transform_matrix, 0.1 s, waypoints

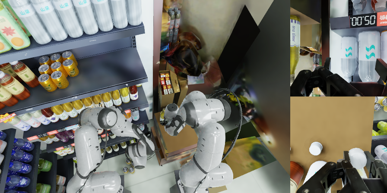R 447 -190 -548, 6 1 -100, -11 99 0, 33. L 419 21 -510, 93 -11 -35, 12 99 1, 82. Camera -86 8 740, 55 -2 -84, -8 -100 -3
right matrix: -0.992 -0.109 0.065 0.447 -0.109 0.994 0.008 -0.190 -0.065 0.001 -0.998 -0.548; gripper: 0.033
left matrix: -0.346 0.120 0.931 0.419 0.053 0.993 -0.108 0.021 -0.937 0.012 -0.350 -0.510; gripper: 0.082

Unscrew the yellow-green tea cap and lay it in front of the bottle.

right matrix: -0.991 -0.109 0.080 0.456 -0.108 0.994 0.009 -0.191 -0.081 0.001 -0.997 -0.608; gripper: 0.000
left matrix: -0.341 0.148 0.928 0.417 0.051 0.989 -0.139 0.020 -0.939 0.000 -0.345 -0.504; gripper: 0.083
